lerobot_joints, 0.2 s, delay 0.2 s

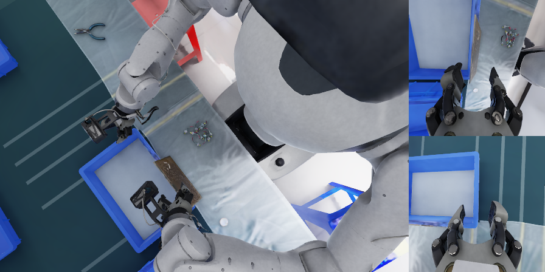R joints -85 -51 75 -119 -55 27 56, 445 -247 124, 70 9 -71, 6 -100 -7, 55. L joints 32 -64 -36 -91 15 -28 -86, 384 28 175, -13 -44 -89, -96 -16 22, 55. Camera 283 31 915, -9 -12 -99, -80 60 0
{"right_j1.pos": -84.7, "right_j2.pos": -51.3, "right_j3.pos": 75.3, "right_j4.pos": -119.5, "right_j5.pos": -55.2, "right_j6.pos": 26.8, "right_j7.pos": 56.2, "right_grip.pos": 46, "left_j1.pos": 31.9, "left_j2.pos": -64.1, "left_j3.pos": -36.0, "left_j4.pos": -91.5, "left_j5.pos": 15.0, "left_j6.pos": -27.7, "left_j7.pos": -85.5, "left_grip.pos": 46}

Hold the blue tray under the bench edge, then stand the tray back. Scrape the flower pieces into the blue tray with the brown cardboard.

{"right_j1.pos": -85.1, "right_j2.pos": -52.4, "right_j3.pos": 74.3, "right_j4.pos": -119.4, "right_j5.pos": -56.1, "right_j6.pos": 27.8, "right_j7.pos": 55.4, "right_grip.pos": 45, "left_j1.pos": 27.8, "left_j2.pos": -66.8, "left_j3.pos": -30.3, "left_j4.pos": -84.2, "left_j5.pos": 12.3, "left_j6.pos": -33.3, "left_j7.pos": -85.2, "left_grip.pos": 45}
